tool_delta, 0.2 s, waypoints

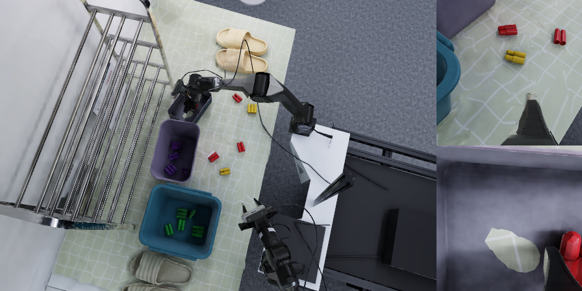R -115 1285 534, -10 99 4, 46 1 89, 27. L 117 1131 79, -32 58 75, 90 -5 42, 43. Camera 1309, 0 97 26, 100 0 0

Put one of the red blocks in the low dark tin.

R500500500500500500516 L500500500500500500499
